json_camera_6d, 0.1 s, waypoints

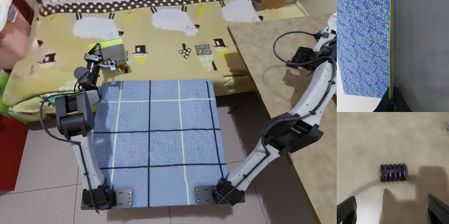R 538 -205 689, 27 -28 92, 92 36 -16, 70. L -327 -308 812, 18 -98 13, -16 10 98, 2. Camera 865, 2 -44 -90
{"right": {"position": [0.538, -0.205, 0.689], "rotation": [0.289, -0.889, -0.356, 0.919, 0.362, -0.158], "gripper": 0.070}, "left": {"position": [-0.327, -0.308, 0.812], "rotation": [0.971, 0.194, 0.141, -0.163, 0.104, 0.981], "gripper": 0.002}}

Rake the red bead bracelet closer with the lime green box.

{"right": {"position": [0.538, -0.206, 0.690], "rotation": [0.282, -0.890, -0.359, 0.919, 0.358, -0.166], "gripper": 0.070}, "left": {"position": [-0.323, -0.300, 0.800], "rotation": [0.967, 0.234, 0.101, -0.132, 0.119, 0.984], "gripper": 0.000}}
